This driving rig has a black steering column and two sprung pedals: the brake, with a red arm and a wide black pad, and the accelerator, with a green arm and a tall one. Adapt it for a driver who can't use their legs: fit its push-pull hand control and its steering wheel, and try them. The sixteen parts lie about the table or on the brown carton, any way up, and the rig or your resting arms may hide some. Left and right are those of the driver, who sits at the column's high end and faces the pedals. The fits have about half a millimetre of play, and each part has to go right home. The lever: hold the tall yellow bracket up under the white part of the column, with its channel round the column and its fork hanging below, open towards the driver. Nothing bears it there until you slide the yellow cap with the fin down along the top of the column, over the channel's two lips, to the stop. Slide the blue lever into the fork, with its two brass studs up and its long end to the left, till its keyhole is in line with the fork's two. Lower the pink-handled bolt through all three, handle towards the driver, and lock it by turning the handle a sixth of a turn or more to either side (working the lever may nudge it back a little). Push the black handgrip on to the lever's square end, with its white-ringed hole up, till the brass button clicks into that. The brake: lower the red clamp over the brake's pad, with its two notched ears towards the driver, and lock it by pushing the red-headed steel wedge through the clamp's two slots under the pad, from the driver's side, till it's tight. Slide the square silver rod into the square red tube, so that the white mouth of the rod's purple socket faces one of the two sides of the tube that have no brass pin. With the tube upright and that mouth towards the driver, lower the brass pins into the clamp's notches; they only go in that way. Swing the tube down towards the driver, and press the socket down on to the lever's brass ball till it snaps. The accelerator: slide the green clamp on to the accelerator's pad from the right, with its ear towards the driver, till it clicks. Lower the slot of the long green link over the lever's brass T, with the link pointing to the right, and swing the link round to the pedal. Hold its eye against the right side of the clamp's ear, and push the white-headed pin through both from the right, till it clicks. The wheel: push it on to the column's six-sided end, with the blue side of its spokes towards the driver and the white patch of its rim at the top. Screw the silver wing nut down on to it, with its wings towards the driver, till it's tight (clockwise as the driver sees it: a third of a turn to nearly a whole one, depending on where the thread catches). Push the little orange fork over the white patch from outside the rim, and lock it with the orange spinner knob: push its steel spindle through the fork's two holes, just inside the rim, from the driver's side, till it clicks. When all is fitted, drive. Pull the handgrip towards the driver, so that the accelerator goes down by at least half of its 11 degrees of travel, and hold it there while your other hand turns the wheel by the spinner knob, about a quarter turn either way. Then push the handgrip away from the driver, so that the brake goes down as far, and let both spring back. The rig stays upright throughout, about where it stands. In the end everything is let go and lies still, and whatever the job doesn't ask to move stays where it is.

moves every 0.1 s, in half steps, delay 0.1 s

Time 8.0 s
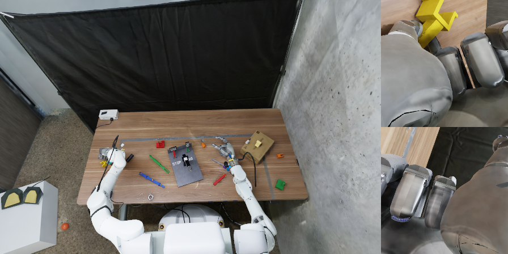C556 R533819435408501540463463415062e583793297 L348846412460585467435499576012e390760316

R539422491515496473500 L499446504
R543412488519494468500 L499426504
R545414492517496468500 L495442507
R539424493515498471500 L497472507
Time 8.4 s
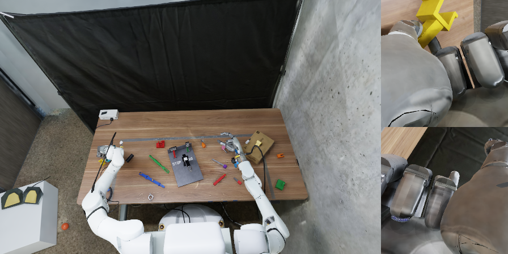C556 R541804434409515538459480411052e595787294 L348837412460585466435500576012e386756314

R531438492512498475500 L500494502
R535440492514496475500
R539438491515494471500
R531452494510496478500
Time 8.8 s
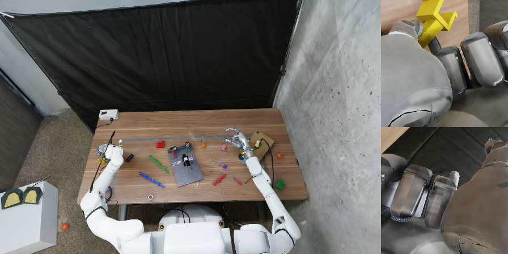C556 R548791432412528538459496409052e604779292 L348835413460586467435499576012e386755314

R533452494512494475500
R539452489513492469500
R531462494510496478500
R530460495510496478500
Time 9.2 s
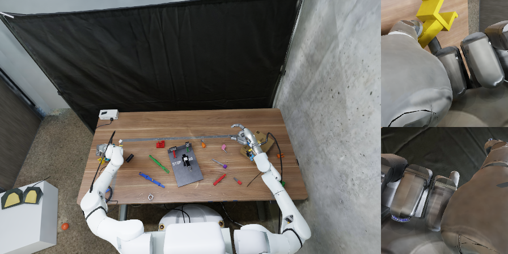C556 R555781431417540538463510408052e611770291 L348835413460586467435499576012e386755314

R537456489513494469500
R532460496510496478500
R530466495510494478500
R537472489511492470500
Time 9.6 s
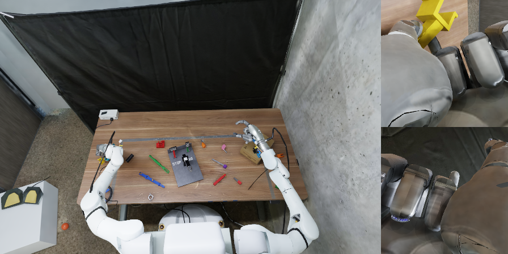C556 R561774430423551538469523408052e616762291 L348834413460586467435499576012e386755314

R553468492514492463500
R553480492514492463500
R552492493512492463500e504486501
R552492493512490463500e501494504
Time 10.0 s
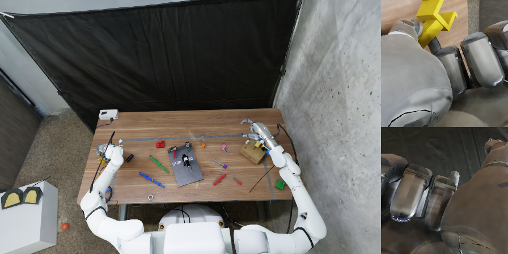C556 R569770428435565539483537409052e619754291 L348834413460586467435499576012e386755314

R552484495512492465500
R554480496514492465500
R552482493512490463500e502488510
R552488493510490464500e498498513
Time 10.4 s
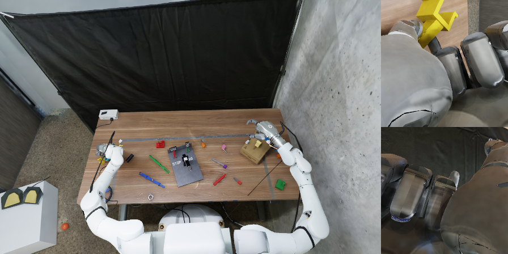C556 R579769426451577540501546411052e620751292 L348834413460586467435499576012e386755314

R550478497512492465500
R550476497512492463500
R550480495509490462500e499486518
R550482493510490464500e496496523
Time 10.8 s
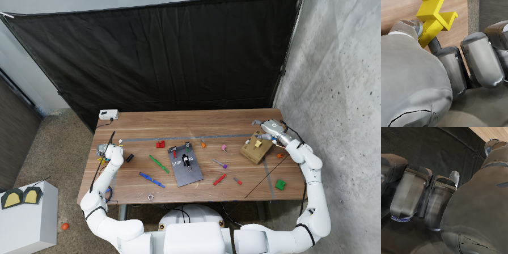C556 R588767424470586542520549415052e620748294 L348834413460586467435499576012e386755314

R548488497510490466500
R548494497510490466500
R548514495508492464500e497498515
R547528491507492462500e494510513
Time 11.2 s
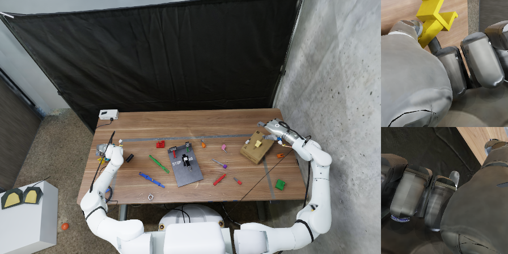C556 R598768422490589545539545420052e620746298 L348834413460586467435499576012e386755314

R543530492508490464500
R542524494508490466500
R544530494506492464500
R543536492505492462500
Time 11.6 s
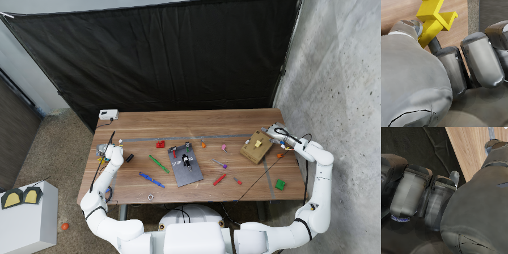C556 R607775421511586549555536425052e619746299 L348834413460586467435499576012e386755314

R539548489504490465500
R534556488502492465500
R523542492502496477500
R521542492502494477500e499518486
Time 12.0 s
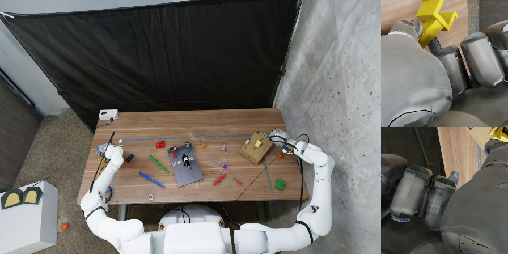C556 R616785419529580552566523428052e620747296 L348834413460586467435499576012e386755314

R531554492503494471500e497522484
R521546492502496479500
R519548490502494477500
R527558491501494471500
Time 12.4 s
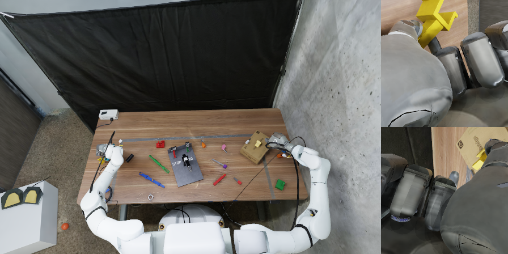C556 R622793418541573555571512431052e620750293 L348834413460586467435499576012e386755314

R519552490500496478500
R485548495499496486500e492532491
R460552501500496490500e487544494
R446554504501496492500
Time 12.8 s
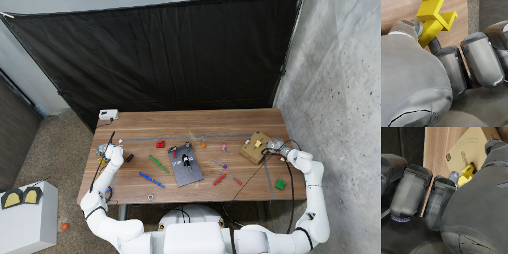C556 R623803417550566556574502433052e619753290 L348834413460586467435499576012e386755314

R466530504
R468522502
R470518503
R464520503
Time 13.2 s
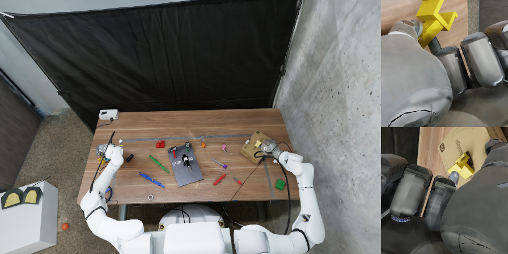C556 R616809418551564557575500433052e618758290 L348834413460586467435499576012e386755314

R470516503
R476512504
R480508504
R482506503
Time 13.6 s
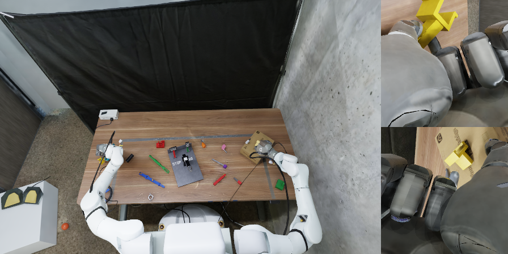C556 R611813419551564557575499434052e616761290 L348834413460586467435499576012e386755314

R482506503
R484508503
R484508503
R488504502
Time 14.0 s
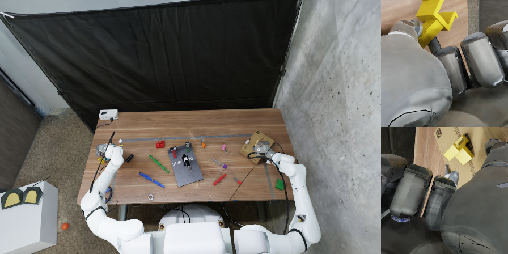C556 R609814419551564557575500434052e616762290 L348834413460586467435499576012e386755314

R494500501
hold
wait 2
R488518523500500502495
R478536545500500502495
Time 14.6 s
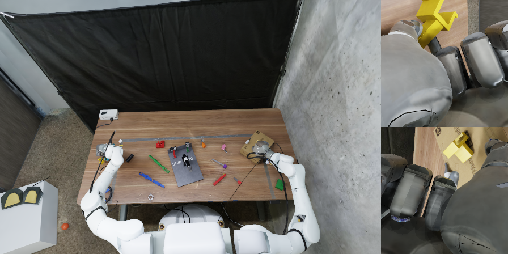C556 R608815420551564557575500434051e615763291 L348834413460586467435499576012e386755314

R481530532
R479526532
R483526540
R480530536
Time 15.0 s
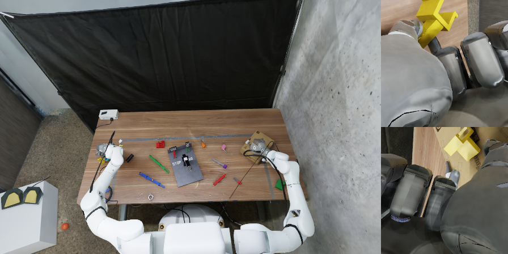C556 R604821427551564557575500434047e612766297 L348834413460586467435499576012e386755314

R491524530
R500520524
R504520520
R503516518
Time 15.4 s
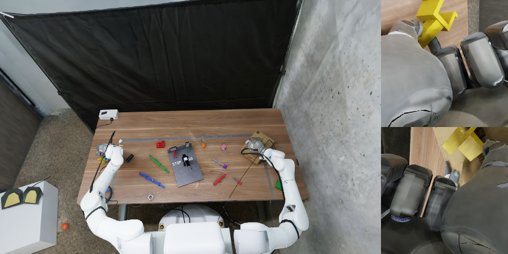C556 R603826432551564557575500434047e609767302 L348834413460586467435499576012e386755314

R503512514
R504508509
R506510509
R510510508
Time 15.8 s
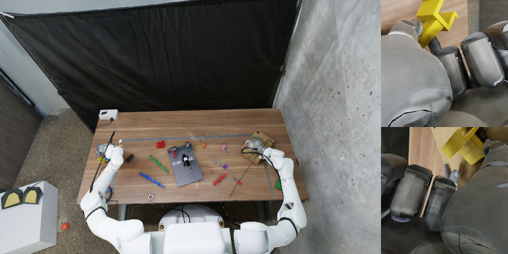C556 R604828434550564557575500434047e608768305 L348834413460586467435499576012e386755314

R508512509
R505508507
R503504504
hold
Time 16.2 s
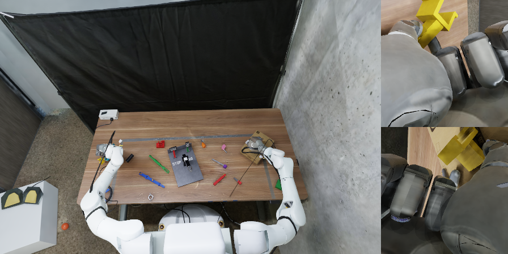C556 R605829436550565557575500434047e608768306 L348834413460586467435499576012e386755314

hold
hold
hold
R500502500500500500460
R500502500500500500460
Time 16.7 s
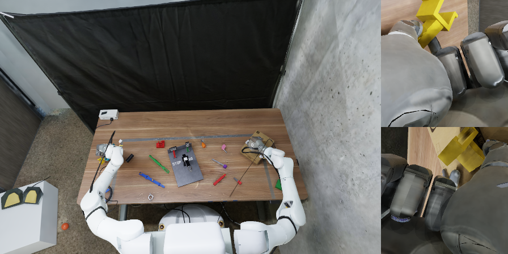C556 R605829436551564557575500434035e608768307 L348834413460586467435499576012e386755314

R500500500500500500481
R500500500500500500482
R500500500500500500482
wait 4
R500472500 L527498493496512511492
R498442500 L554496484491524520492
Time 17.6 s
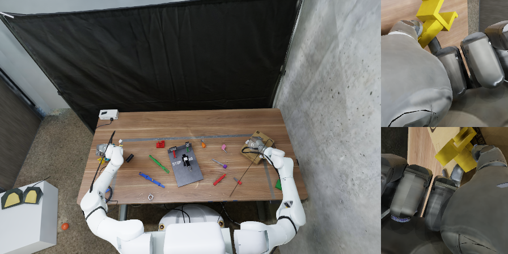C556 R605829436550565557575500434022e608767307 L348834413458585467436498577012e385755314

R479428496494506509490 L576504480488532523492
R461434489485512519490 L575508476488532523492
R469458496491506516490 L546508483492518514492
R467466496489508516490 L547506481492518514492
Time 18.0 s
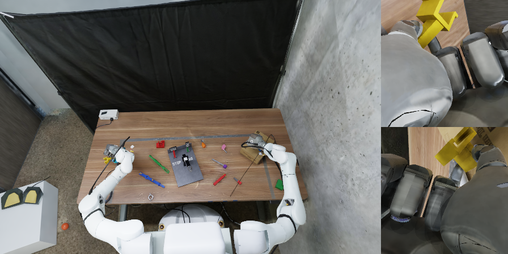C556 R600819433547572550572501430022e607766309 L360832410440575472452494587012e384755311

R454474484480512524490 L555498480492524522492
R440468485479512528490e484494535 L577502478492532524492
R447464487481514528490e489488530 L577508476492532522492
R450470485478514524490 L574508472492532522492
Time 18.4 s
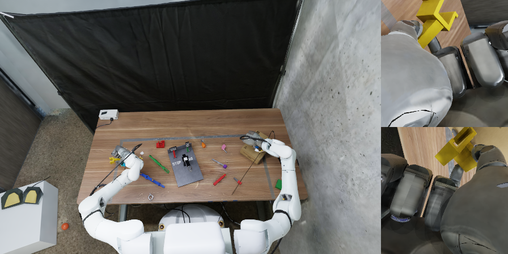C556 R590814430537586536566503425022e604766315 L371830407426564481468491594012e383756309

R446474481476514527490 L572506473492532524492
R442472482477514529490 L574506472492532524492
R446472483476514527490e493494516 L574506472492532522492
R446474483476514527490e496494511 L577506474494532521492
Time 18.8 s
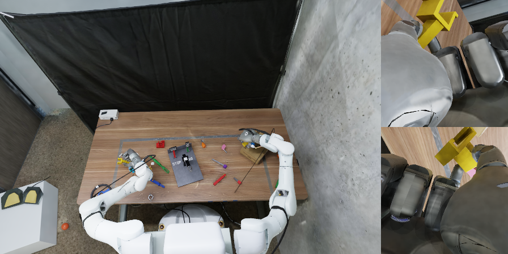C556 R578809426521596517557502418022e601766320 L385829404413550497491491599012e383758307

R447478479476514525490 L575504474496532523492
R445480480476514527490 L574506472498532521492
R441478478478512526490 L576508472498534521492
R441478478476512527490 L576506472498534521492
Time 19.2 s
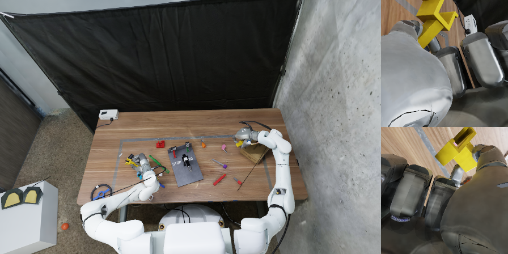C556 R567804422503600499549498413022e600766321 L399827400408535517515491599012e383760305

R441476478476512527490e509494494 L576506470498534521492
R465486486487508517490e521484490 L547508479498520513492e502520479
R473492485486508513490 L547510477500520510492e502522477
R455488478479510520490 L559502479503526516492
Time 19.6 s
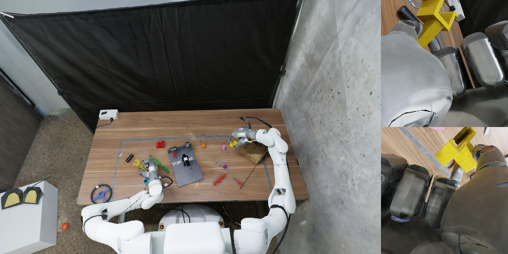C556 R557800419486598487543494410022e600766321 L411827397409523535534494594012e383762303

R465490484484506515490 L547506479500520510492
R463488484485508517490e516488489 L547510479500520510492
R452480480480512524490e522486486 L560500481505528515492
R470494483486506513490 L545508480500520510492e501518473
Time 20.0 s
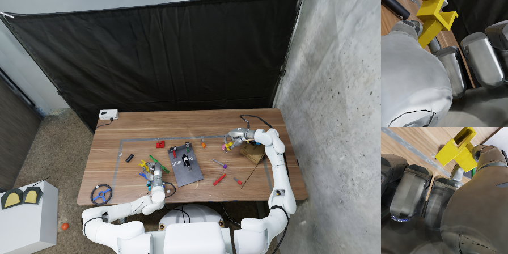C556 R549796416471593477538489408022e601766320 L421825394414513550549494587012e383764300

R466496482486506513490 L547510477502520510492e500520469
R456484480480510522490 L557498479506528513492
R462486483485506517490e512494490 L545506480502520510492
R464488482485508517490e516490487 L545508478503520508492
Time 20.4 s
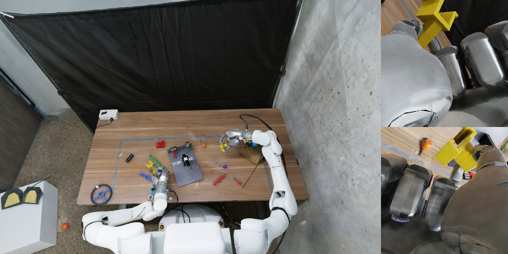C556 R541793412458585468534483408022e602767318 L431825391423505564563496577012e383767296

R460486479481512520490 L561500479508528511492
R464492482486506515490 L547508479504522509492e502512477
R464490482484506515490 L543510480504520509492e502514475
R454480480480510522490 L555502480508526511492
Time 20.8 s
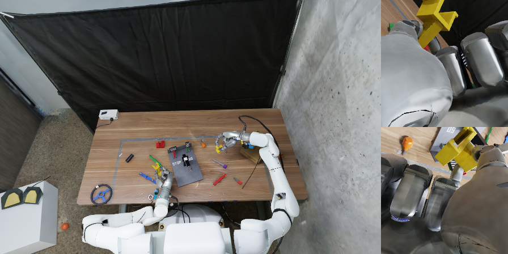C556 R534791410447576463531477408022e603767316 L441824388434496575575496566012e383768294

R462486483487508517490e506502487 L541506482505520507492
R462488483487508517490e508502486 L543508482505520505492
R458486479481510520490 L557502479511526506492
R464492480485506517490 L547506481507520505492
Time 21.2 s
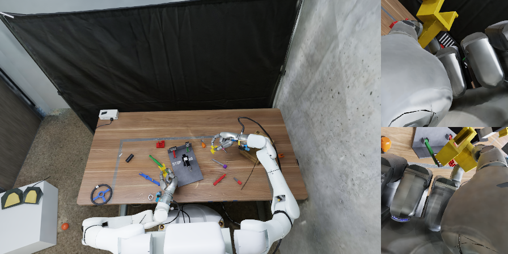C556 R526787407434563459528470409022e603769314 L452822386448488584585496552012e384769291

R464490482485506517490 L548510483507520505492
R458484483481510520490 L562504485511526506492
R460484483485508517490 L554506486507522505492
R467486484487506517490 L553514502503512504492
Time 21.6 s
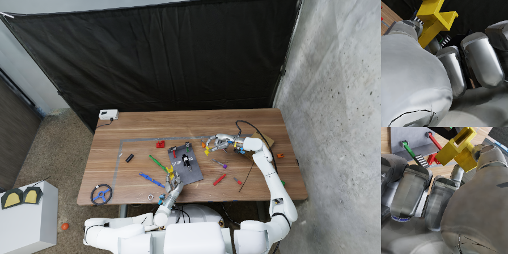C556 R518784404425549457527463411022e601772311 L463822383462480590593496538012e385772292

R465486484487508517490 L562514515502506502492
R464488482485508517490 L570514518502506502492
R475492484490504512490 L547508514
R480492489492504510490 L537508516e527512536
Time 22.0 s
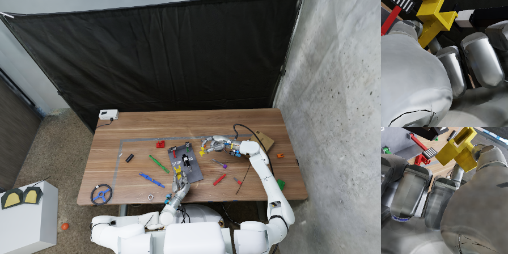C556 R511782401418537457527458413022e599776309 L474825384467478592594497533012e391776296

R480490491492504510490 L533510516e528510540
R482492489494504509490 L537510516
R486494492495504507490 L528510511
R488496492495502507490 L522510508
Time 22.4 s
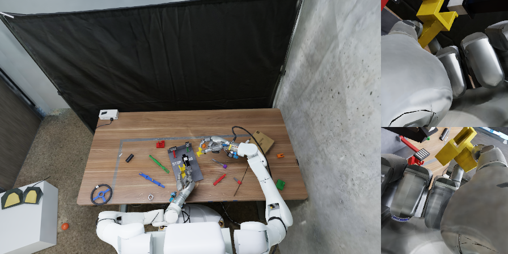C556 R508780400414530458527456414022e598779308 L480826387468478592595497532012e395778301

R489496494495502505490 L518508507
R491496494495502505490 L514506508e515498528
R491494494 L514506508e516494532
R491496496497502505490 L518504507
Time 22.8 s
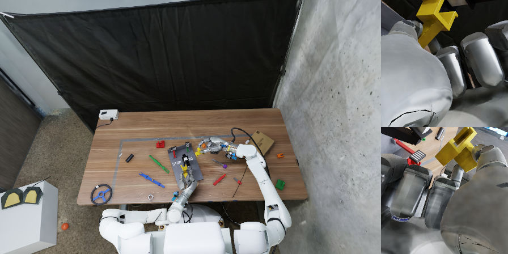C556 R506780399413526458527454415022e597780307 L483827389467478592594497533012e398780304

R491496496 L517504505
R495498495 L509506502
R499498496 L504506499
L500504500e504494513
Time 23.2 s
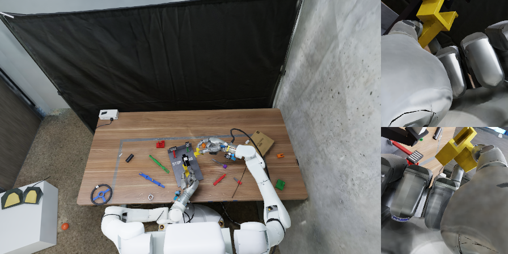C556 R505779399412524459527454416022e596781306 L486827390468478592595497532012e400780307

L500504500e503494514
hold
hold
hold
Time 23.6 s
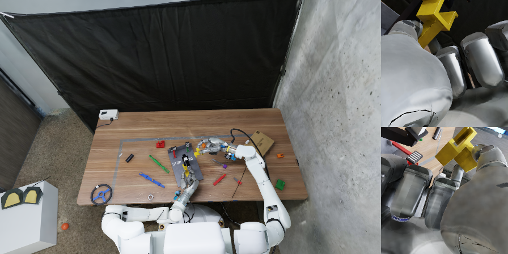C556 R505779398412524459527453416022e596781306 L486827390468478592595497532012e401779308

hold
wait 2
L503494504502502500492
L504486509
L506480513504502501492
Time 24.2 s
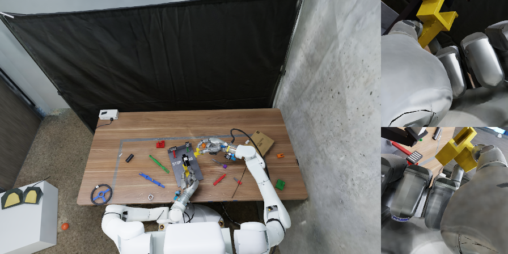C556 R505779398412524459527454416022e596781306 L486827390468477592595497532012e401779308

L506478513
L504484509e501488518
L503490506e501490516
L504496501
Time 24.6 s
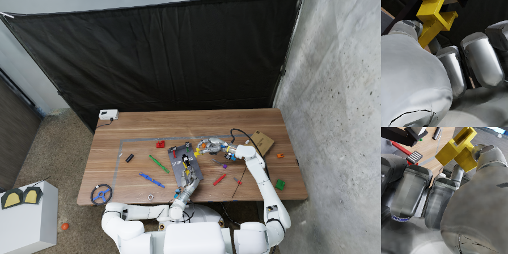C556 R505779398412524459527453416022e596781306 L487824392469476592595497532012e401777310

hold
hold
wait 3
L500500498500502500492
L500498500
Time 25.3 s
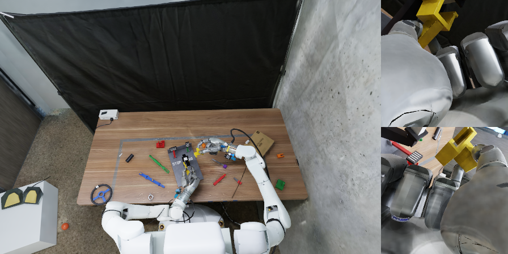C556 R505779398412524459527453416022e596781306 L487824392469476592595497531012e401777311

L498494502
L498492502e499488514
L498492502e499486516
L503492504
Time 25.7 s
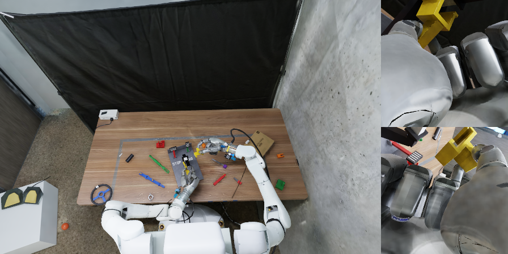C556 R505779398412524459527453416022e596781306 L486824392469476592595497531012e400776312

L503490504
L501490504
L499490504
L499488506
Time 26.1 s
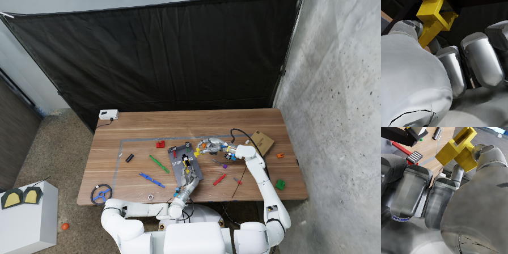C556 R505779398412524459527453416022e596781306 L487822393470476592595497530012e400774314

L498486509
L498482511
L496480511
L496480511
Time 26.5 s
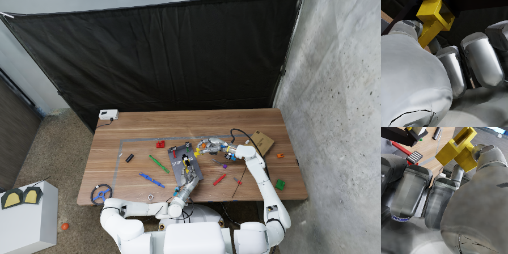C556 R505779398412524459527453416022e596781306 L486821394470476592595497530012e399773314

L496478513e496484513
L500500500500500500492
L500500500
hold
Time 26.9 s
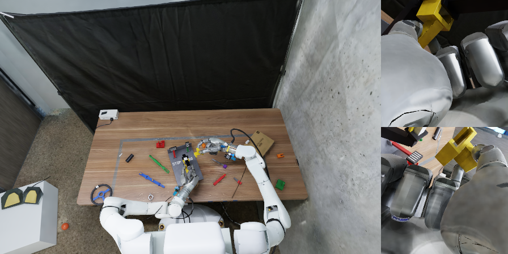C556 R505779398412524459527453416022e596781306 L486820394470477593595498530012e399772315

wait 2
L498496502
L499492504
L497490507500502498492
L498486509
